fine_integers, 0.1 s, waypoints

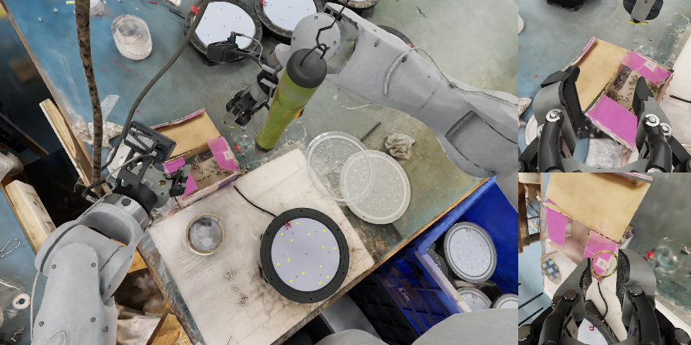R 556 -55 117, 6 60 -80, 29 -77 -56, 24. L 528 84 150, 46 -78 -43, -86 -51 0, 48. Camera 329 166 748, 14 -31 -94, -53 -82 19
55601,-5481,11702,-24784,-3477,-2035,2424,52795,8358,14987,19846,-11226,12561,4805

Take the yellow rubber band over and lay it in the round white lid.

55751,-4445,12336,-24898,-3438,-2011,1716,52915,6621,15327,19400,-11661,12355,4680
